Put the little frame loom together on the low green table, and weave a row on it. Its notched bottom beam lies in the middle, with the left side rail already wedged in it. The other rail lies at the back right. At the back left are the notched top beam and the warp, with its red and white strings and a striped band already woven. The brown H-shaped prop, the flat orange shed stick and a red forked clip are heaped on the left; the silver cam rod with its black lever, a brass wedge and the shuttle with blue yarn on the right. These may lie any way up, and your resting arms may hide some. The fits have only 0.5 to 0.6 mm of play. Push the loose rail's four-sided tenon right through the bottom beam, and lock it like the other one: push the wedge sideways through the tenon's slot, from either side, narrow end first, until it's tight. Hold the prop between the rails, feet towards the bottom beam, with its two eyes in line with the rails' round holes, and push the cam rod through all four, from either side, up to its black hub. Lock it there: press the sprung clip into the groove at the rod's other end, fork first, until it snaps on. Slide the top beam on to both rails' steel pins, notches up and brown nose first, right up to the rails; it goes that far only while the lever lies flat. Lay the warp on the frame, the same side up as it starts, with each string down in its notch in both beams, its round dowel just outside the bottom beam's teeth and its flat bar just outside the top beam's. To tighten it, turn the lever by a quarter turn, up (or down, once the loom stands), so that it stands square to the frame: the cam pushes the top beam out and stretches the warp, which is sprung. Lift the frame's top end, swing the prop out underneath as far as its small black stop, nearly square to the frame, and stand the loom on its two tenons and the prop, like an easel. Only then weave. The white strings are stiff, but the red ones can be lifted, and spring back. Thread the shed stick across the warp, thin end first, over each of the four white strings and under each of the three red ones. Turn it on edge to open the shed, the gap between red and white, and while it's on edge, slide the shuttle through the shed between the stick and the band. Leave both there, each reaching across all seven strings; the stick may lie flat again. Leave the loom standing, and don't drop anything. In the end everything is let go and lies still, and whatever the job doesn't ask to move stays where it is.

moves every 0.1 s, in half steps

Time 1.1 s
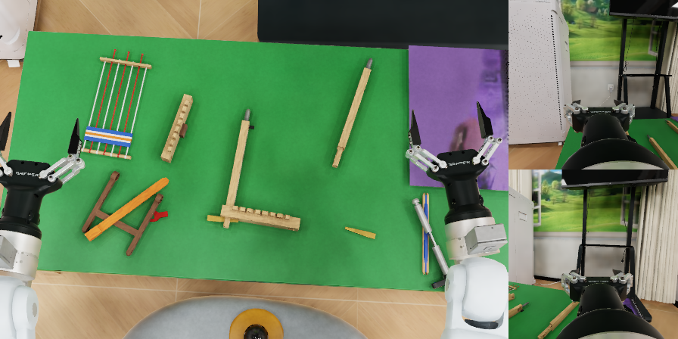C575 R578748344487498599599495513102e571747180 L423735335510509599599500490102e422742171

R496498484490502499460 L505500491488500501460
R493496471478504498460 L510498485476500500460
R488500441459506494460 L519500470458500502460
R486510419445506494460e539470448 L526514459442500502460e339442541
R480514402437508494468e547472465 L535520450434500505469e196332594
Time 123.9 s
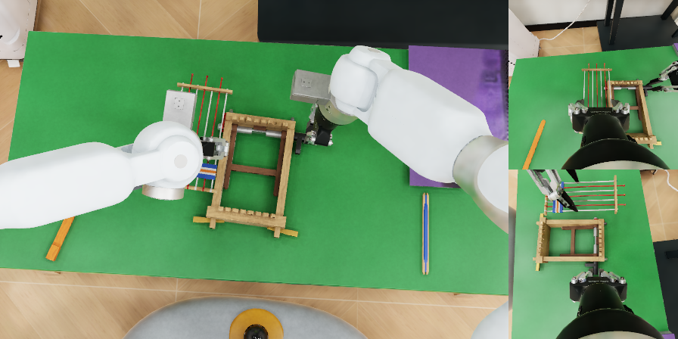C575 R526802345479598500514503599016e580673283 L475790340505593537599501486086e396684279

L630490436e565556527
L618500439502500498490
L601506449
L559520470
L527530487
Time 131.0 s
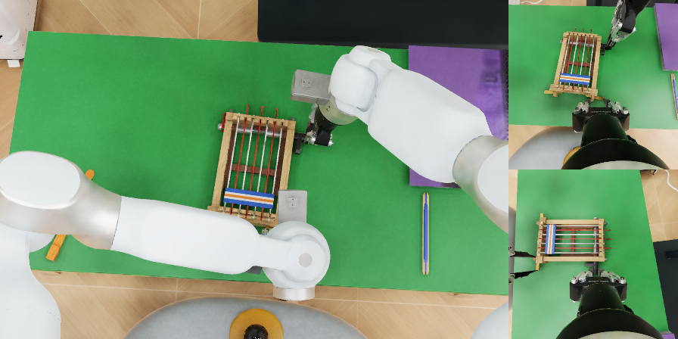C575 R526802345479598500514503599016e580673283 L516801298501597526600500498041e431700290

L500500500500500500460
L500500500500500500460
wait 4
L498498500500500496490
L498498500499500494490
L498498500497500492490
L498498502497500492490
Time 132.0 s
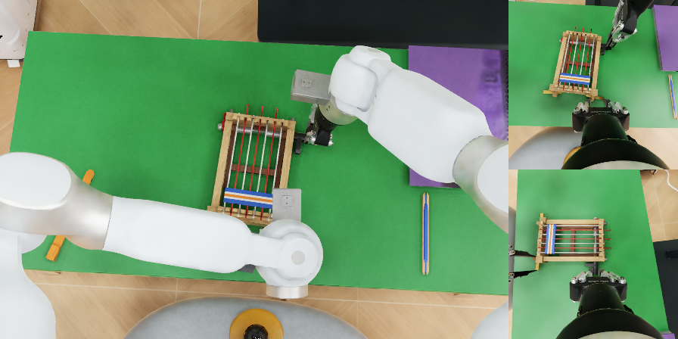C575 R526802345479598500514503599016e580673283 L516801298505597524600496497040e428699290

L498498502499500492490e480486500
L500498500499500492490e482486502
hold
hold
hold
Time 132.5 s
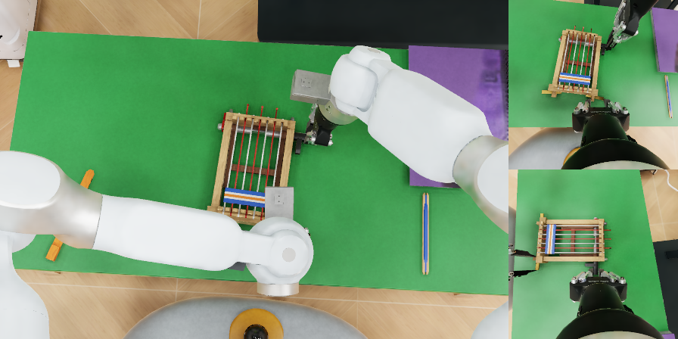C575 R526802345479598500514503599016e580673283 L516801298508597524600492497040e426698290

hold
L500500500500500498514
L500500500500498498511
L500500500500500500509
hold
hold
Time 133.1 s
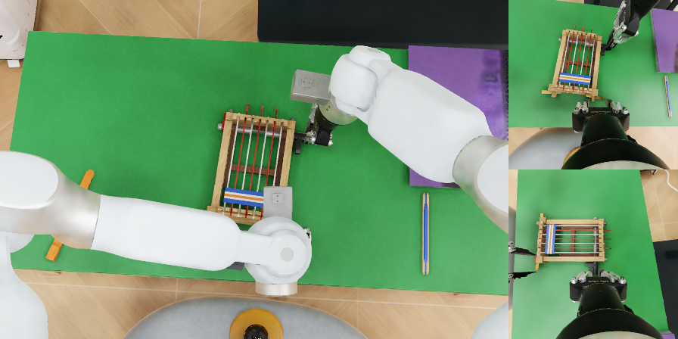C575 R526802345479598500514503599016e580673283 L516801298509597524600491498050e425697290

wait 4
L498482496
L497466492
L479446488
L458438486500502500500
L420450484502506502500
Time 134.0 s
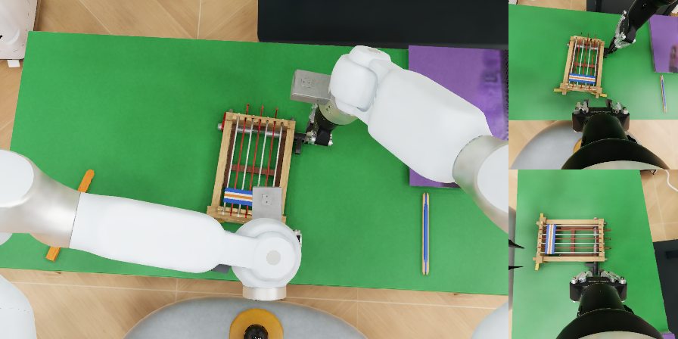C575 R526802345479598500514503599016e580673283 L509791296508597524600492496050e417692288

L396464483504510502500
L373486477508510503500
L371494473512510501500
L368504467514510501500
L368506469518510500500
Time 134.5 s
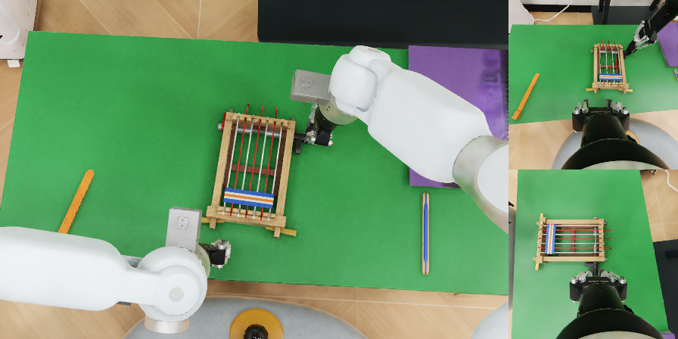C575 R526802345479598500514503599016e580673283 L479788293510593536599494486050e389682273

L368510467520510498500
L366512466520510498500e377476342
L364516464524508498500e391472318
L365520462526506495500
L363524462527506493500
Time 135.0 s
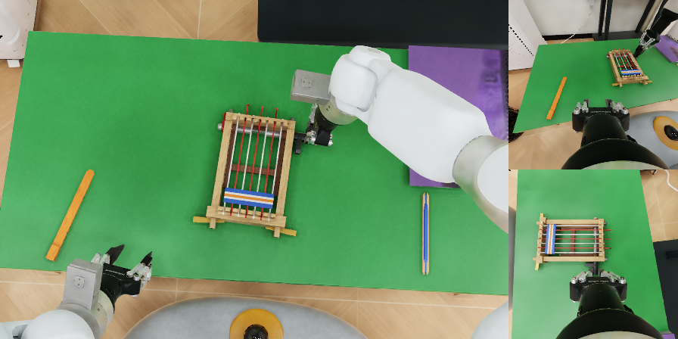C575 R526802345479598500514503599016e580673283 L448789289520579557596495474050e364674236

L358526469530506495500
L352534471534504496500
L355536475538504494500
L367546474536506496500
L377552479526508503500
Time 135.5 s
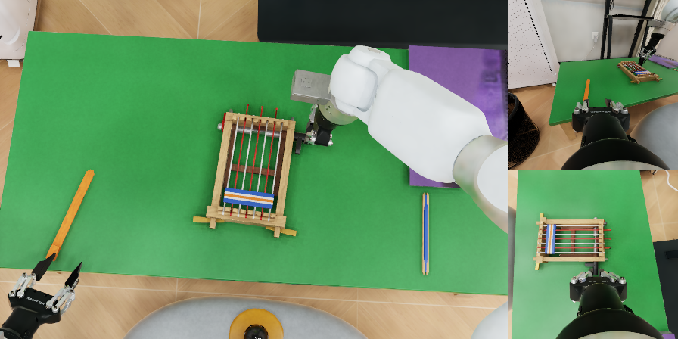C575 R526802345479598500514503599016e580673283 L419793286528556578595497468050e360669220

L432540485511506505500
L469516495508500501500e498522462
L498500498511500493500e497524448
L481504496517500492500e500546381
L464508498523502492500e512568322
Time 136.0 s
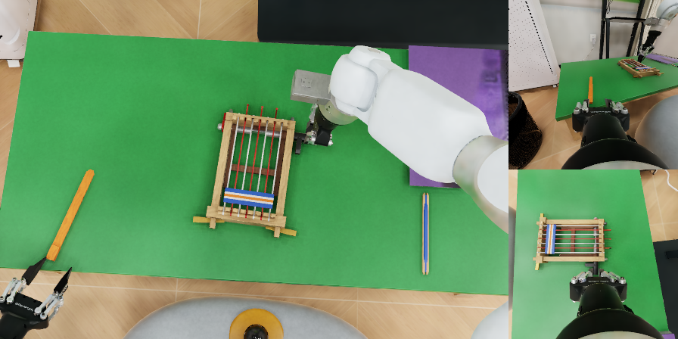C575 R526802345479598500514503599016e580673283 L413798285531551580593499464050e360674219

L449504495521498494500e510558330
L420502488518494500500e509538338
L398500482513490507500e509516354
L385496480509488511500e507496379
L389496481505488512500e505484411
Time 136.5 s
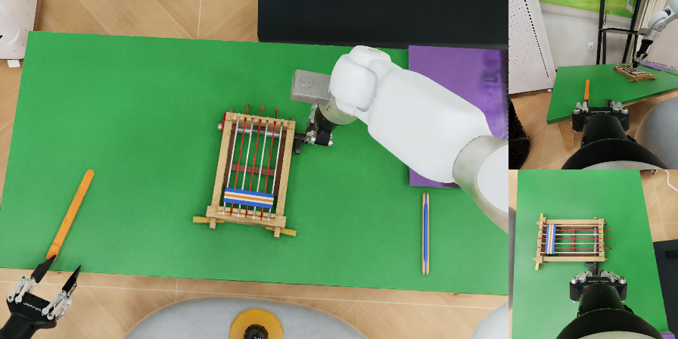C575 R526802345479598500514503599016e580673283 L414799286535543583593497462050e361683204

L418496484503492510500e502484445
L463498494501498506500
hold
hold
hold
hold
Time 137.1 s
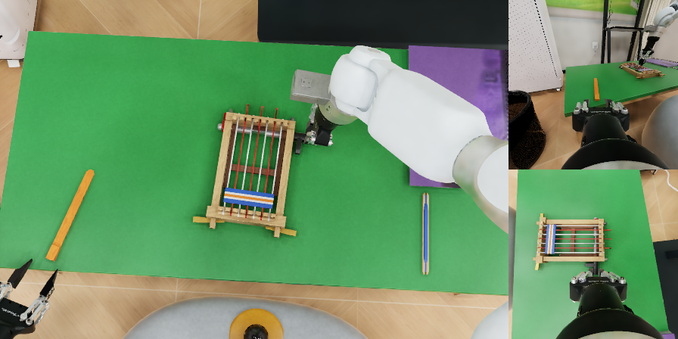C575 R526802345479598500514503599016e580672283 L407799284532543584593500464050e361682197

R502488502 L505504510500500500479
R504478504500496500490 L508510519500500500479
R507466509 L509512527502498500485e516536456
R509462511500494500490 L509514527e519542450
R509458513500492500490 L502510524
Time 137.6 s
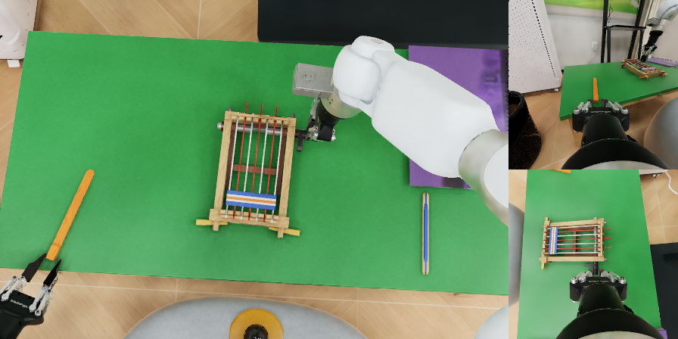C575 R527797345479598499511504599016e581669283 L410802288532543584593500464030e364687191

R512458515502492502490 L500506522
R514456519502492502490e514482495 L499504514
R516456518502490500490 L501504508e514520464
R510454523502488502490 L500506500e518520458
R513452525502486502490 L494500501
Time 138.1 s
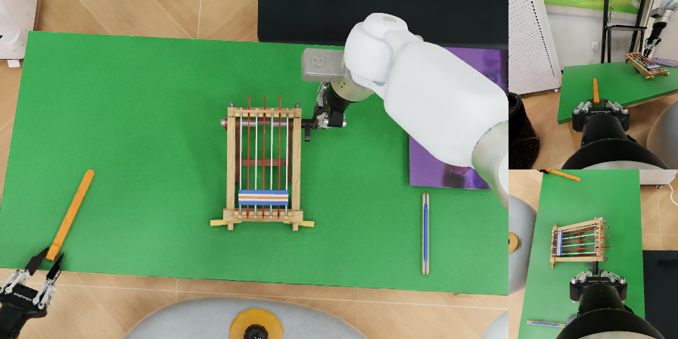C575 R529786347478598496500504600016e582664283 L410802291532543585594500465030e367692185

R517452528502486502490 L494500503
R517450528502484502490
R517450528502482502490e502494500 Le515514468
R517450528502482502490e502496500 Le518516462
R511458525502488504490 L494500501
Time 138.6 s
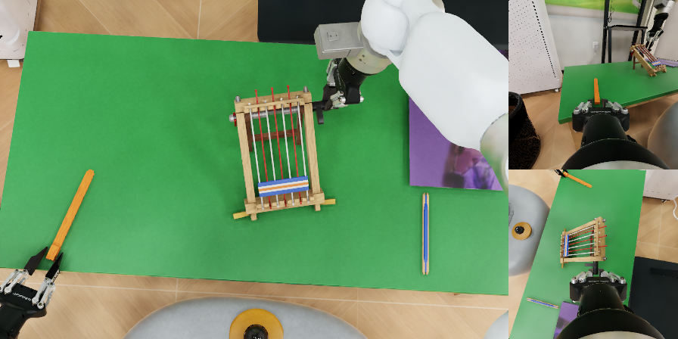C575 R533775352478597493484504599016e582661283 L410803291531543585594500465030e369694181

R512466521502490502490
R505476514502494502490
R501484512502496500490 Le517514470
R499492506 Le517514470
R501494506
